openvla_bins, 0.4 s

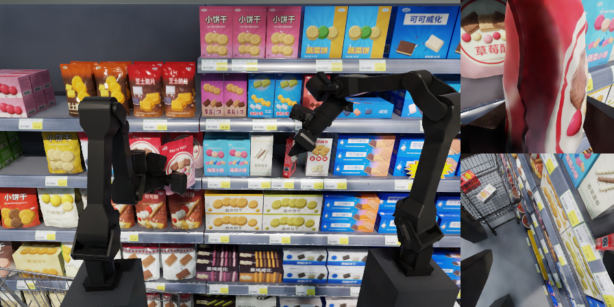R 198 -19 960, -51 65 56, 37 -42 83, 86. L -180 67 1039, 50 -16 85, 86 18 -47, 39. Camera 538, 0 -92 -39

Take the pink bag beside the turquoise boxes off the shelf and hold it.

109 122 97 114 100 88 255 128 128 128 128 128 128 87
